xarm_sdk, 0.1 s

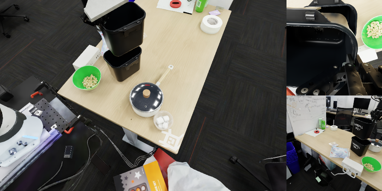R 504 -62 356, 11 14 -98, -97 24 -8, 8. Camera 210 -522 781, 34 29 -89, 64 -77 -1
arm.set_servo_cartesian([504.1, -62.2, 356.4, -175.5, 9.6, -103.0])
arm.set_gripper_position(74)

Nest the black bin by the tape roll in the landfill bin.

arm.set_servo_cartesian([493.9, -63.3, 356.3, -175.3, 9.9, -101.4])
arm.set_gripper_position(0)
